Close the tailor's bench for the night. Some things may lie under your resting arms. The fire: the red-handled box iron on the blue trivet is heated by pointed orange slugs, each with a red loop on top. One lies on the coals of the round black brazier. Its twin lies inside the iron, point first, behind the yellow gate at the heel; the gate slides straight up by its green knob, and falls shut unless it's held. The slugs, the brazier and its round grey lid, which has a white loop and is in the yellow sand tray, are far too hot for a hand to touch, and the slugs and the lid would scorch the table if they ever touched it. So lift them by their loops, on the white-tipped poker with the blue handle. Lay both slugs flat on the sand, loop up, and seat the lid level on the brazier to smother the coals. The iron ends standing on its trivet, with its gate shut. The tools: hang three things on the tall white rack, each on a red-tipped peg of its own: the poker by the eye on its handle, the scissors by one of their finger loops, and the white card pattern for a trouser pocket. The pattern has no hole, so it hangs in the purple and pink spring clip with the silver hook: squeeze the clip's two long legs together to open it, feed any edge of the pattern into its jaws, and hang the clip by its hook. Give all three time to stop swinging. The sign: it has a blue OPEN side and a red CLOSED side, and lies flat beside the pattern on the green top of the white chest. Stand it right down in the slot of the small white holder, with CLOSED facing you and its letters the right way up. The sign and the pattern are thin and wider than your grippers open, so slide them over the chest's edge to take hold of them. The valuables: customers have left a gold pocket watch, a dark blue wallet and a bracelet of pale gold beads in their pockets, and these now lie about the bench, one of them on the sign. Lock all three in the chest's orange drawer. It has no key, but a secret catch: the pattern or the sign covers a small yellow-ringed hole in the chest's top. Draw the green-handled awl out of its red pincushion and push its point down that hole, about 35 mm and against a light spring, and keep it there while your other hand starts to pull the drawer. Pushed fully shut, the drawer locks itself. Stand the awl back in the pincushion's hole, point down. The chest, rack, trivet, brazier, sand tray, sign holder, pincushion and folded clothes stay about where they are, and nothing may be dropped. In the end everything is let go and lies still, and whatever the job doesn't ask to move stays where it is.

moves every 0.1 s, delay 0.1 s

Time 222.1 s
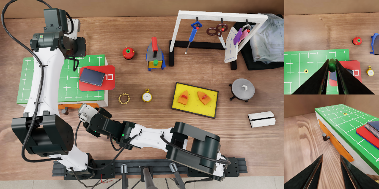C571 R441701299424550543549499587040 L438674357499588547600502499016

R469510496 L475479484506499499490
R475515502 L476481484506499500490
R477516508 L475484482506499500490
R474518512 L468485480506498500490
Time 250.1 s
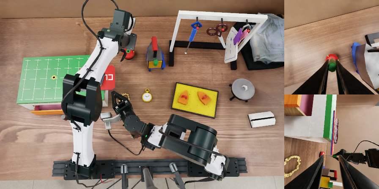C571 R471697320447512584493401510035 L485698384514584553596501473016

L497490491
L496492491499500500490
L497495492
L498494492
L498494492
L498494492
L498494492
L499494492
L499494492
L498494492
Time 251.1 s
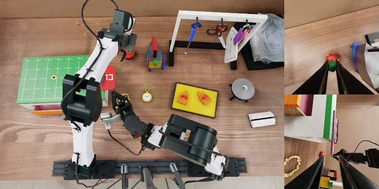C571 R471697320447512584493401510035 L485698383514584552596501473016

L499494495
L500494498
L501491501
L501491501
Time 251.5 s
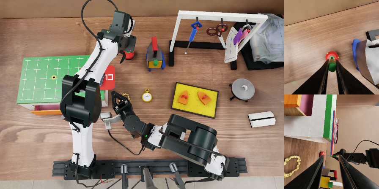C571 R471697320447512584493401510035 L485699381513585550596501473016

L500493502
L500496502
L500498502
hold
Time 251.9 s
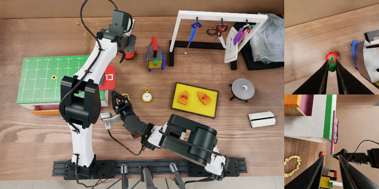C571 R471697320447512584493401510035 L485697381514585552596501473016

hold
L501499501
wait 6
L500502501500500501490
L500504500499500501490
L500507500
L499510500498500501490
L499510500
L500513500497500501490
L500516500496500501490
L500516500496500501490
L500516500497500501490
L500516500497500501490
L500516500496500501490
L500517500496500501490
L500516500497500501490
L500515500497500501490
L500510500
L500506500
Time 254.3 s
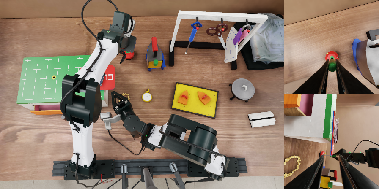C571 R471697320447512584493401510035 L485700381513586550596501473016

hold
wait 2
L500504501
L500509502499500500490
L501512503
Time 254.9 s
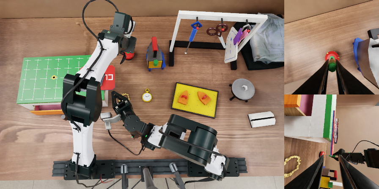C571 R471697320447512584493401510035 L485702381513586549596501473016

L501513504
L502508507502500500490
L503502510504500499490
L503499508504500499490
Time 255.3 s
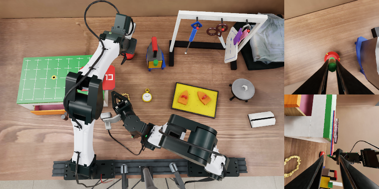C571 R471697320447512584493401510035 L485706382513587548596501473016

L502499508503500499490
L502500509504500499490
L502500509504500499490
L502502506
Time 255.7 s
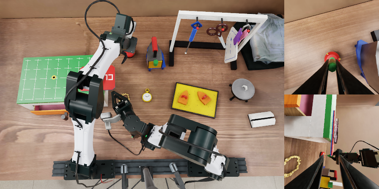C571 R471697320447512584493401510035 L486706384513585551596501473016

L502504504
L501503504
L501502503
L501501503
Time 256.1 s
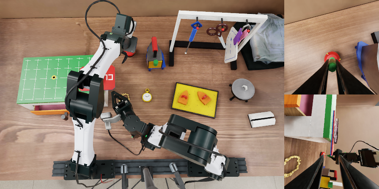C571 R471697320447512584493401510035 L486706385514584552596501473016

L501502502
L500501502
L500502502
hold
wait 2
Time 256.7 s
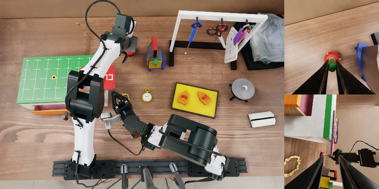C571 R471697320447512584493401510035 L486706386514584553596501473016

hold
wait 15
L500500500500500500514
L500500500500500500509
L501500500500500500524
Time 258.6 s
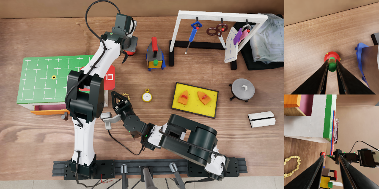C571 R471697320447512584493401510035 L486707386514584553596501473022

L501498502501500500516
L501497502501500500509
L500498502
L500498502
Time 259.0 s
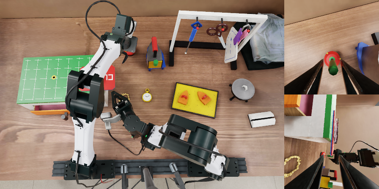C571 R471697320447512584493401510035 L486707386514584553596501473042

L500498502
L500498501
L500498502
L499486496
L497474490
L494455482
L492434477
L488429474506499498500
L485437470507498498500
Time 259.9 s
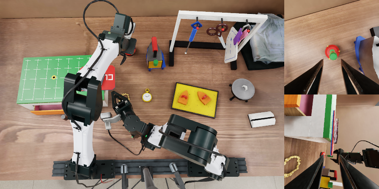C571 R471697320447512584493401510035 L484701380513586549596502472042

L482456464503498499500
L479471461500497499500
L476477461500496499500
L475477460501496499500
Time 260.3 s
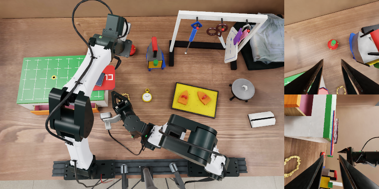C571 R471697320447512584493401510035 L480690369512585550596502473042

L482478472502497499500
L483478473503497499506
L480482468502496499506
L476482461501496499500
